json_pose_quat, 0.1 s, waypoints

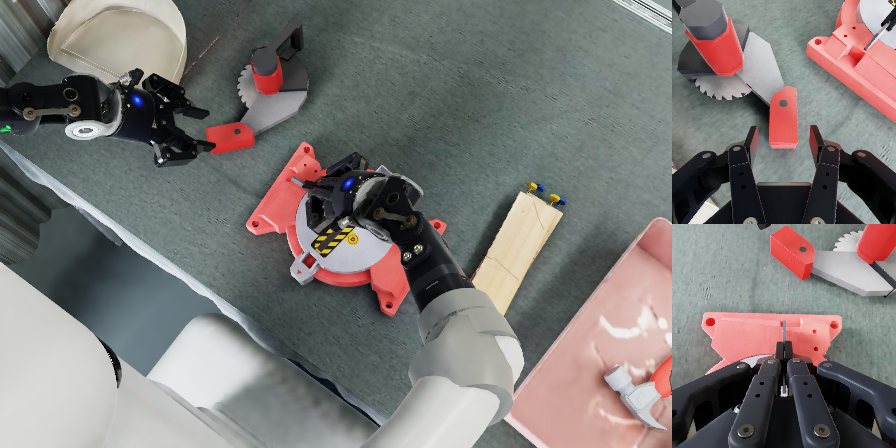R 424 57 67, 2 65 -76, 100 3 6, 4. L 412 246 60, 48 -46 -74, -69 -72 0, 53. Camera 138 -179 1102, 24 16 -96, 56 -83 0
{"right": {"position": [0.424, 0.057, 0.067], "rotation": [0.230, -0.646, -0.681, -0.259], "gripper": 0.004}, "left": {"position": [0.412, 0.246, 0.060], "rotation": [0.133, 0.867, -0.347, 0.333], "gripper": 0.053}}

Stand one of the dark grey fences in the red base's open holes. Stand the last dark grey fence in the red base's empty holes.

{"right": {"rotation": [0.235, -0.645, -0.678, -0.263], "gripper": 0.000}, "left": {"position": [0.412, 0.247, 0.060], "gripper": 0.052}}
